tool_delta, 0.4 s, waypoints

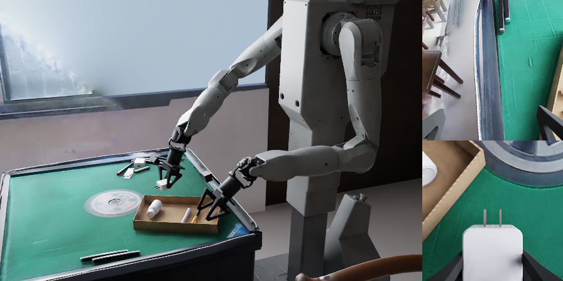R -189 824 1736, -33 92 -23, -57 0 82, 48. L -21 755 1365, -72 62 -31, -31 12 94, 89. Base. Camera 882, 0 34 94, 100 0 0

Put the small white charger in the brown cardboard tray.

R524442489518501462487 L500500500500500500499 B500500499
